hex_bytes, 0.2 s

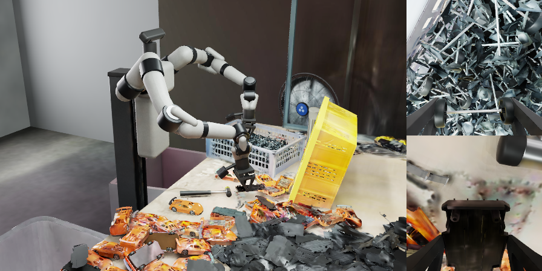R 177 809 1604, 17 98 4, -24 0 97, 54. L 218 720 1980, -1 100 1, 6 0 100, 61. Camera 864, 0 34 94, 100 0 0

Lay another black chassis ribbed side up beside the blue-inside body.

8057FF80780580D7F08DA8A97456807FE7EE8B876B
